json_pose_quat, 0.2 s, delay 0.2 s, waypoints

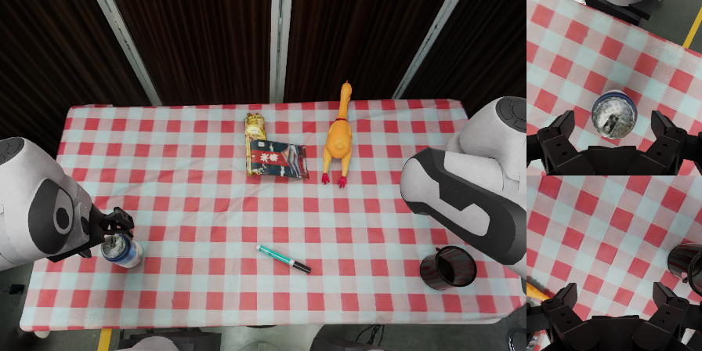R 395 -337 163, 2 -1 -100, -89 -46 -1, 85. L 251 351 140, -19 -11 -98, -46 89 -1, 85. Camera 108 -2 899, 39 3 -92, 5 -100 -1
{"right": {"position": [0.395, -0.337, 0.163], "rotation": [0.002, 0.854, -0.520, 0.011], "gripper": 0.085}, "left": {"position": [0.251, 0.351, 0.140], "rotation": [0.105, 0.232, -0.967, 0.032], "gripper": 0.085}}

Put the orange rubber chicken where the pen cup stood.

{"right": {"position": [0.463, -0.292, 0.145], "rotation": [-0.002, 0.917, -0.398, -0.001], "gripper": 0.084}, "left": {"position": [0.248, 0.351, 0.209], "rotation": [0.102, 0.240, -0.965, 0.024]}}
